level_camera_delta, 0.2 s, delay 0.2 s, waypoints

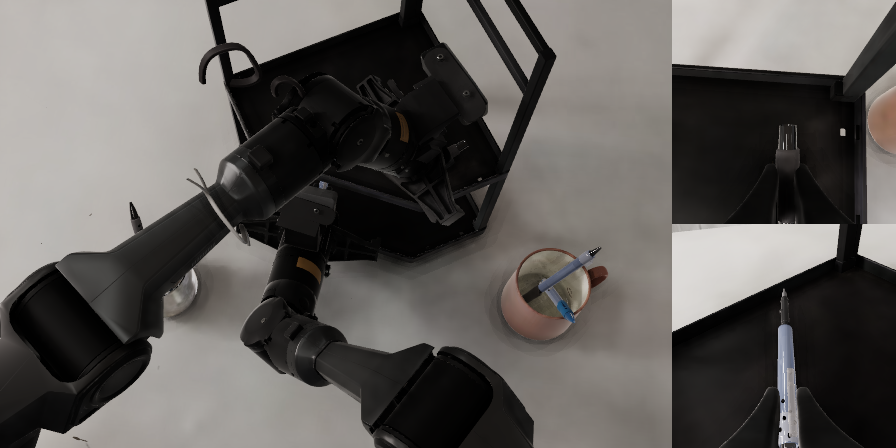R -19 945 424, 18 43 88, 98 2 -21, 11. L 105 793 398, 49 83 26, 46 0 -89, 11. Camera 980, 0 92 38, 100 0 0

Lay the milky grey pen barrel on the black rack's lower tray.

R500500500500500500512 L500500500501501500512
